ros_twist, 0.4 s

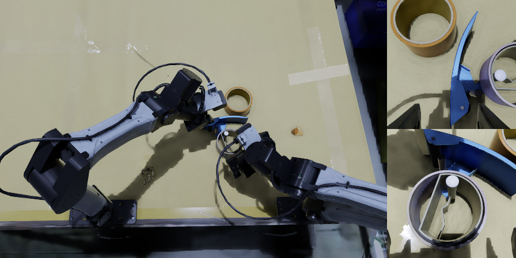R 174 -102 78, 58 40 -71, 58 -81 1, 98. L 271 -9 108, 21 -57 -79, -94 -33 -1, 45. Camera -49 26 892, 33 1 -94, -1 -100 -2

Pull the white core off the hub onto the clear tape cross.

right_twist: {linear: {x: 0.028, y: 0.031, z: -0.050}, angular: {x: 0.00, y: 0.00, z: 0.00}}
right_gripper: {position: 0.098}
left_twist: {linear: {x: -0.009, y: -0.005, z: -0.076}, angular: {x: 0.00, y: 0.01, z: -0.02}}
left_gripper: {position: 0.044}
